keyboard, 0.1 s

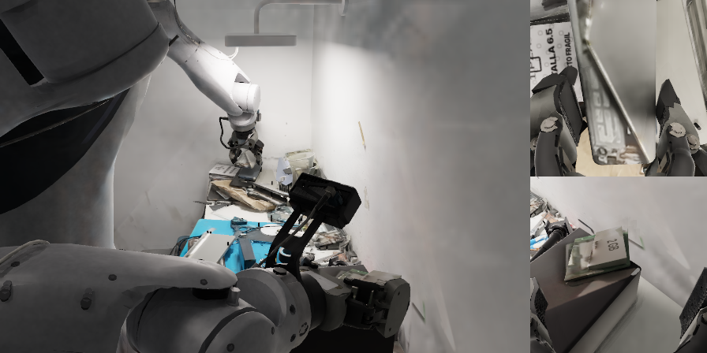R 111 290 457, 65 25 72, 74 1 -68, 121. L -53 407 1326, 6 87 48, 97 7 -23, 63. Camera 483, 0 33 94, 100 0 0

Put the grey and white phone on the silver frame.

L> a1 s2 x22
